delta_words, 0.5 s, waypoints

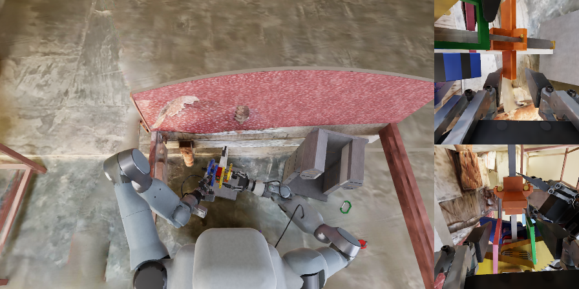R 31 1213 361, -96 -11 26, -26 0 -96, 61. L -27 1253 368, 45 54 71, -14 83 -54, 30. Camera 1549, 0 91 40, 100 0 0

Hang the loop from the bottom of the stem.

R right 55 down 7 near 17 tipnear 2 cw 1 tipright 1 open 1 L left 33 up 43 near 41 tipnear 5 open 1
